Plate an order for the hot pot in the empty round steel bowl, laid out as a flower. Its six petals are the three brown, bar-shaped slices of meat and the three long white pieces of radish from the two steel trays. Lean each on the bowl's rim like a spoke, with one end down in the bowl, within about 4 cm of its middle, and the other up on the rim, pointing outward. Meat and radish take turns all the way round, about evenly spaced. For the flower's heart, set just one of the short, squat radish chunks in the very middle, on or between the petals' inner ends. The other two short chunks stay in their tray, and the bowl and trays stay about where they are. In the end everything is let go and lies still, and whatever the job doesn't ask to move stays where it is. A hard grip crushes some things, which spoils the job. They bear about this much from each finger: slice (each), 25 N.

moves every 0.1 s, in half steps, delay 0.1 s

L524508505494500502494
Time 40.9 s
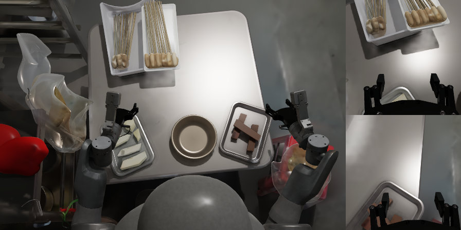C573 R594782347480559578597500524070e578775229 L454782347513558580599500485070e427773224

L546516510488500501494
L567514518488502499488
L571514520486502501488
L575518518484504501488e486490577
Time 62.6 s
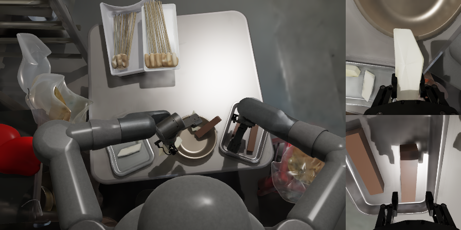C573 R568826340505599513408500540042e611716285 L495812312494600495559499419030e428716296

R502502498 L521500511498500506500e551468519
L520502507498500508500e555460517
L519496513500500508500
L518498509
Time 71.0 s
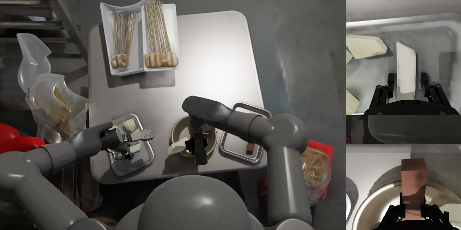C573 R521832310504593463401500488020e570722299 L452839314513599505534500406039e399718276

R500504498500500500522 L500504500500500500488
R498502498500500500516 L500502500500500500488
R498502496 L500500502500500500488
R498490496 L500490500500500500488
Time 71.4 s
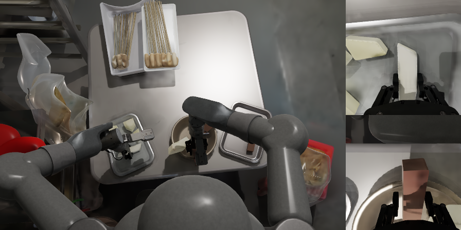C573 R522832310505593464401500488041e571723299 L452839314513599505534501406026e399719275

R498480496 L500478500500500500494
R500454502500502502500 L500450504502504496494
R502434504502506502500 L501430510504508494494
R525442513506508500500 L509424513507512490504
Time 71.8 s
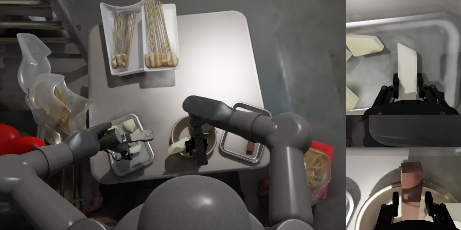C573 R521828309504593463401500488041e572720300 L452836312514599504533499406026e397717274

R549460521508510500500 L521424513507516488500
R551476519508510500500 L519438513507514490500
R555484519506510500500 L533448514507512490500e491488487
R561488519506510500500 L550454511505514488500e498494498
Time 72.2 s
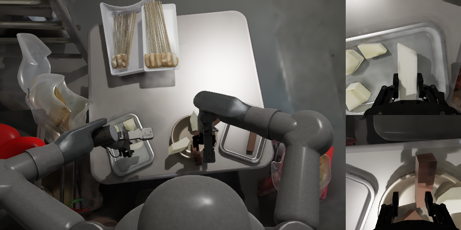C573 R529819312501595467400499495041e583712299 L456821314522597506523500403026e393709270

R571490522506510498500 L564454509505516486500
R543494512504506500500 L540472506502510492500
R541496512504506500500 L546474510504510492500
R553498515504508500500 L560476509505512490500
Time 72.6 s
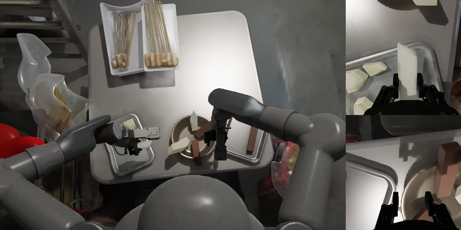C573 R539818316500596471400499500041e592709297 L466815314529596505515501401026e394709271

R569498522506512498500 L576472510505516488500
R543498512504508500500 L548482508502510492500
R542500510504506500500 L548488506500510492500
R553504515504508500500 L562488507501514490500
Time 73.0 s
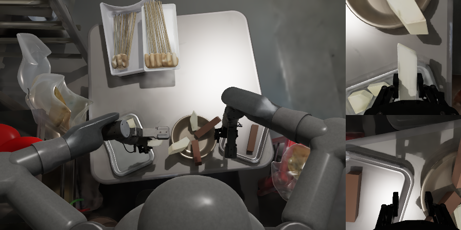C573 R549818319498597474400500505041e598708294 L476811315535593504507502400026e396709274

R569504520504510498500 L578488506503516488500
R545502512504508498500 L548494502500510492500e515518515
R543504514504508498500e531510480 L548496502500510492500e517520515
R553508517504508500500e535514476 L562498503501512490500
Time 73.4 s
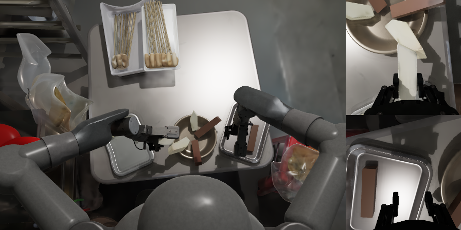C573 R559818322498597478401500510041e605707291 L488809317542591502498503400025e401711280

R565514517506512500500 L576498502501516488500
R542508510504508500500 L548500500498510492500
R540512510502508500500 L548502500498510492500
R551518515504508500500 L564504503499512490500
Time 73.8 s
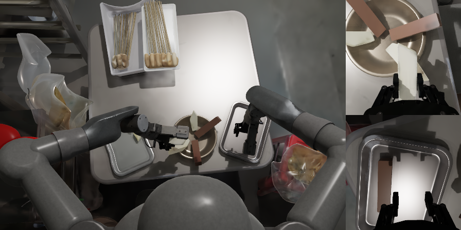C573 R569820326497598481401500515041e610709287 L500808317548588498490503401025e407714285

R567522518506512498500 L578504502499516488500
R544514506502508498500 L548504500500510494500
R532514504502506498500 L548506502500510494500
R530518506504506498500 L562510503499512490500e541532518
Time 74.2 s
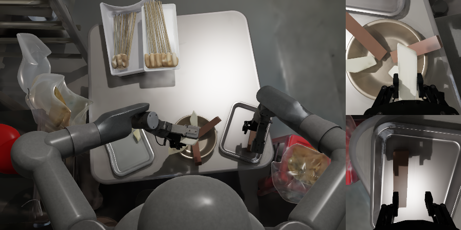C573 R578823329496599485402499520041e613710285 L511809318553584493482503402025e414717289

R540522508504508498500 L576512502499516488500e553540521
R526516503 L548508498498510492500
R512508497 L548512500498510492500
R502502496 L554516503497510490500
